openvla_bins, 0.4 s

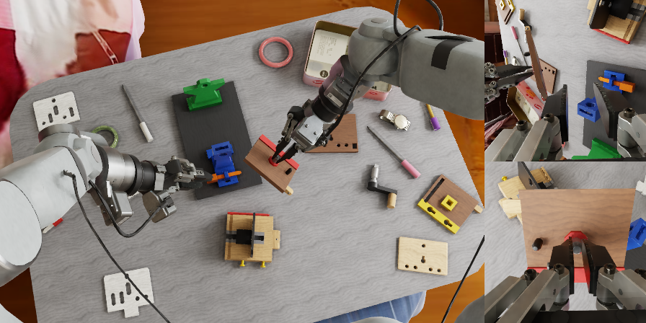R 69 -8 1121, -53 57 63, -77 -64 -7, 12. L -72 35 1060, 63 7 77, -70 47 53, 24. Camera 1254, 0 -33 -95

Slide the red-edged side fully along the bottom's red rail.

104 111 129 116 110 138 0 154 110 132 126 123 107 61
